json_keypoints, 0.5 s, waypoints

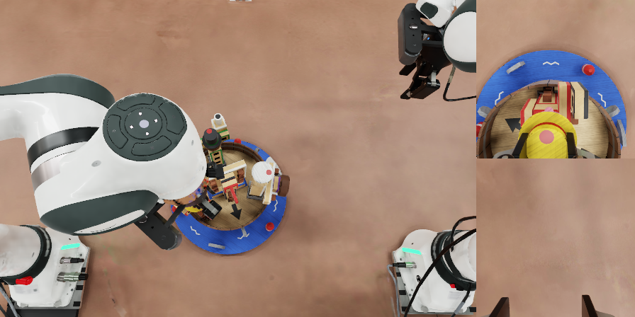R 390 -396 272, 0 0 -100, 99 -15 0, 65. L 108 95 276, 1 3 -100, 63 78 3, 35. Camera 0 1 849, 32 1 -95, 1 -100 0
{"right": {"points": [390.2, -396.4, 391.9, 348.0, -389.6, 271.9, 432.4, -402.3, 271.9]}, "left": {"points": [107.0, 91.0, 396.3, 124.9, 116.4, 277.2, 90.3, 73.7, 275.6]}}

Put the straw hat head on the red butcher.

{"right": {"points": [390.2, -396.4, 391.9, 347.7, -389.6, 271.9, 432.7, -402.3, 271.9]}, "left": {"points": [111.2, 84.5, 395.7, 117.1, 93.3, 275.7, 104.5, 77.4, 275.6]}}
